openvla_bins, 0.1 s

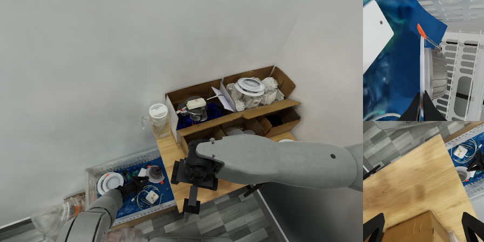R 40 195 586, -1 55 84, -98 -15 8, 89. L -196 329 1022, 70 -25 67, 32 -73 -60, 4. Base. Camera 725, 0 -56 -83

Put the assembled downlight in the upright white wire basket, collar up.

128 129 128 128 128 128 255 129 129 130 128 128 128 0 128 128 128
